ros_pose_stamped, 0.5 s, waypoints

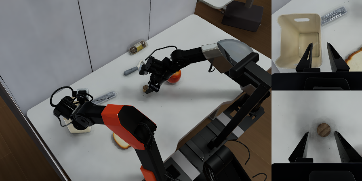R 366 63 31, 41 26 -87, 54 -84 0, 59. L 390 388 111, 57 -39 -73, -59 -81 -3, 35. Camera -172 601 978, 47 -40 -79, -65 -76 0
right_pose: {position: {x: 0.3664, y: 0.0630, z: 0.0308}, orientation: {x: -0.929, y: -0.271, z: -0.242, w: 0.072}}
right_gripper: {position: 0.0589}
left_pose: {position: {x: 0.3904, y: 0.3882, z: 0.1107}, orientation: {x: 0.882, y: -0.291, z: 0.355, w: 0.102}}
left_gripper: {position: 0.0351}

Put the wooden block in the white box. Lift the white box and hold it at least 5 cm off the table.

right_pose: {position: {x: 0.3723, y: 0.0639, z: 0.0219}, orientation: {x: -0.930, y: -0.270, z: -0.241, w: 0.071}}
right_gripper: {position: 0.0583}
left_pose: {position: {x: 0.3932, y: 0.3839, z: 0.1015}, orientation: {x: 0.885, y: -0.291, z: 0.350, w: 0.103}}
left_gripper: {position: 0.0345}
